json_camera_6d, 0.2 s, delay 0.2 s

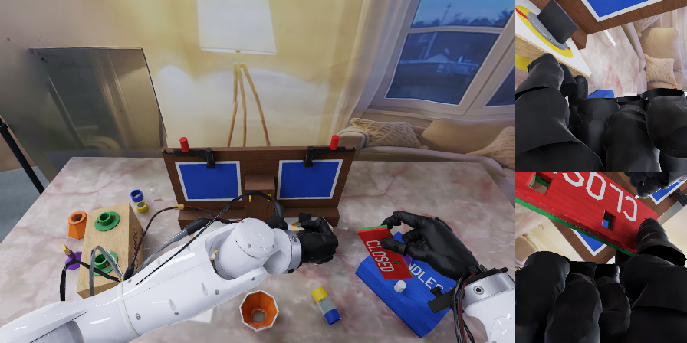R 241 115 527, -95 -13 29, -31 62 -73, 7, tips -7 -140 174, -8 -161 176, -18 -134 104, -4 -136 98, 14 -135 95. L 129 155 666, -1 17 98, 100 -2 2, 13, tips 18 139 191, 14 166 179, 1 131 108, 14 131 99, 30 132 94. Camera 723, 0 -71 -70
{"right": {"position": [0.241, 0.115, 0.527], "rotation": [0.087, 0.778, 0.623, -0.309, 0.615, -0.725], "gripper": 0.007, "thumb": [-0.007, -0.140, 0.174], "index": [-0.008, -0.161, 0.176], "middle": [-0.018, -0.134, 0.104], "ring": [-0.004, -0.136, 0.098], "little": [0.014, -0.135, 0.095]}, "left": {"position": [0.129, 0.155, 0.666], "rotation": [-0.022, -0.985, 0.172, 1.000, -0.019, 0.018], "gripper": 0.013, "thumb": [0.018, 0.139, 0.191], "index": [0.014, 0.166, 0.179], "middle": [0.001, 0.131, 0.108], "ring": [0.014, 0.131, 0.099], "little": [0.030, 0.132, 0.094]}}

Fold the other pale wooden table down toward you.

{"right": {"position": [0.241, 0.115, 0.527], "rotation": [0.087, 0.777, 0.623, -0.309, 0.616, -0.725], "gripper": 0.000, "thumb": [-0.007, -0.140, 0.174], "index": [-0.008, -0.161, 0.177], "middle": [-0.018, -0.134, 0.104], "ring": [-0.004, -0.136, 0.098], "little": [0.014, -0.135, 0.095]}, "left": {"position": [0.128, 0.196, 0.679], "rotation": [-0.018, -0.989, 0.144, 1.000, -0.015, 0.022], "gripper": 0.009, "thumb": [0.018, 0.139, 0.191], "index": [0.014, 0.166, 0.179], "middle": [0.001, 0.131, 0.108], "ring": [0.014, 0.131, 0.099], "little": [0.030, 0.132, 0.094]}}
